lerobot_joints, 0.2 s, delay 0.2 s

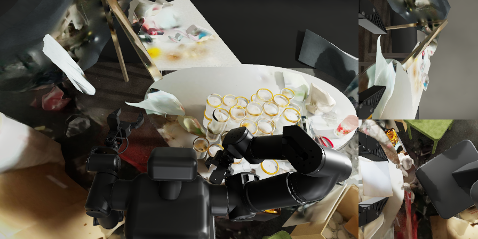R joints -7 -152 3 -161 -28 -6 35, 183 -210 92, 2 1 -100, 50 86 1, 77. L joints 6 7 14 -157 13 71 -10, 479 235 159, 96 -14 -26, -14 -99 1, 108. Camera -168 -27 1103, 53 1 -85, 3 -100 1
{"right_j1.pos": -6.6, "right_j2.pos": -152.5, "right_j3.pos": 3.1, "right_j4.pos": -161.3, "right_j5.pos": -28.5, "right_j6.pos": -6.2, "right_j7.pos": 35.2, "right_grip.pos": 71, "left_j1.pos": 6.2, "left_j2.pos": 7.5, "left_j3.pos": 13.9, "left_j4.pos": -157.1, "left_j5.pos": 13.1, "left_j6.pos": 70.6, "left_j7.pos": -9.6, "left_grip.pos": 100}

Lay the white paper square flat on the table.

{"right_j1.pos": 9.6, "right_j2.pos": -153.9, "right_j3.pos": 0.0, "right_j4.pos": -162.7, "right_j5.pos": -25.0, "right_j6.pos": 6.0, "right_j7.pos": 26.4, "right_grip.pos": 68, "left_j1.pos": 6.2, "left_j2.pos": 7.5, "left_j3.pos": 13.9, "left_j4.pos": -157.1, "left_j5.pos": 13.1, "left_j6.pos": 70.6, "left_j7.pos": -9.6, "left_grip.pos": 100}
